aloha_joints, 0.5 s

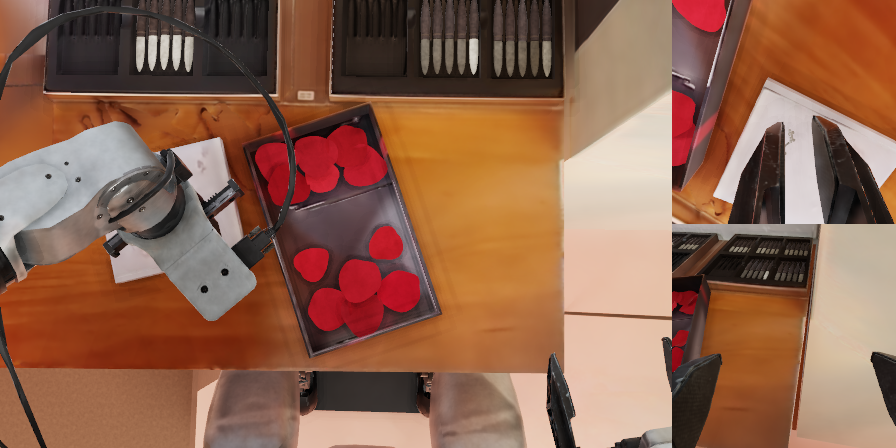R joints 65 -19 1 -31 19 -24 17, 117 -192 121, 94 15 -31, 15 -99 -2, 82. L joints -70 71 -87 -11 -1 -7 -65, 206 140 59, -19 -15 -97, -66 75 1, 12. Camera 160 8 709, 10 3 -99, 2 -100 -2
[-1.226, 1.232, -1.519, -0.199, -0.021, -0.130, -1.140, 0.15, 1.132, -0.334, 0.019, -0.540, 0.325, -0.418, 0.293, 1.00]

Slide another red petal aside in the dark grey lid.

[-1.281, 0.916, -1.545, -0.503, 0.011, 0.204, -1.220, 0.13, 1.124, -0.343, -0.002, -0.527, 0.351, -0.423, 0.302, 1.00]
